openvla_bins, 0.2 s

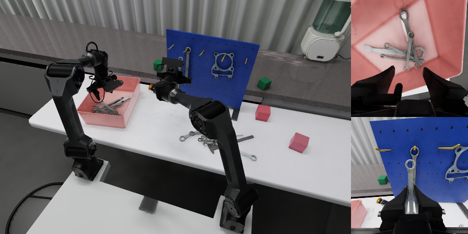R 17 -211 936, 32 -51 80, 94 24 -23, 12. L -361 -116 1017, -14 64 75, -64 52 -56, 70. Camera 765, 0 -70 -72

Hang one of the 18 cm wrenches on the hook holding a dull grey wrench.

128 127 128 129 128 129 0 127 127 128 129 128 128 178
